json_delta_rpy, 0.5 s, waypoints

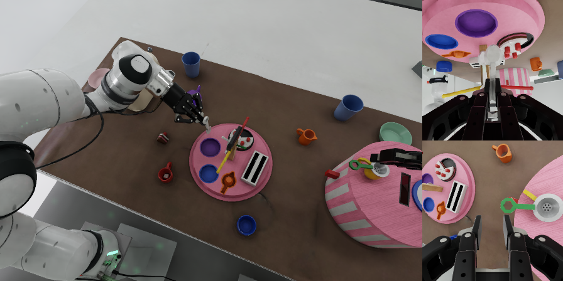R 492 -319 326, 26 39 -88, 25 -91 -33, 30. L 524 176 160, -11 -80 -59, 98 -20 8, 10. Camera 151 -4 859, 40 16 -90, 36 -93 -1

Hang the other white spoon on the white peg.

{"right": {"position": {"x": -8.0, "y": -21.5, "z": 23.6}, "rotation": {"roll": -6.6, "pitch": 5.0, "yaw": -9.6}, "grip": 0.33}, "left": {"position": {"x": -28.4, "y": -34.7, "z": -15.1}, "rotation": {"roll": 3.7, "pitch": 3.9, "yaw": 4.2}, "grip": 0.00}}
